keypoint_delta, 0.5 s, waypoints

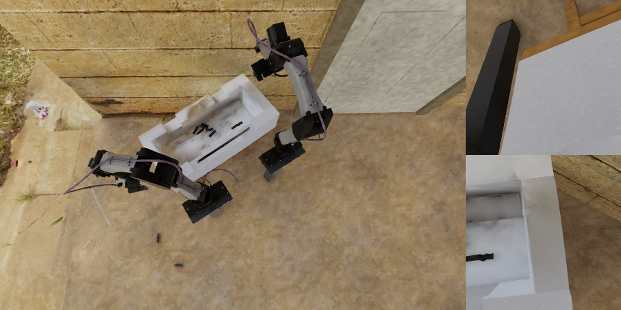R 131 836 654, -22 89 39, 87 -1 50, 87. L -378 1040 247, 29 96 1, -14 3 99, 82. Camera 1585, 0 95 32, 100 0 0

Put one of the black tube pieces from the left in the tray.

R500500500496500498504500502 L484678409468510496450508485
